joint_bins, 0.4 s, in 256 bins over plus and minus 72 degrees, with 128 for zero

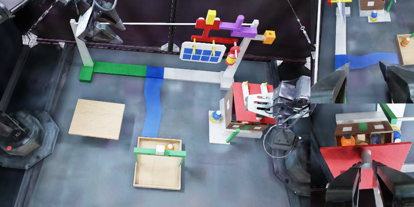R joints -15 -29 36 -10 80 -101, 92 -271 185, 19 0 -98, 3 100 1, 13. L joints 56 -15 14 -44 65 64, 230 150 318, 0 -76 -65, -100 -1 1, 41. Camera -230 25 838, 44 2 -90, 9 -100 2

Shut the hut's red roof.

133 131 140 122 113 137 23 128 128 128 128 128 128 166
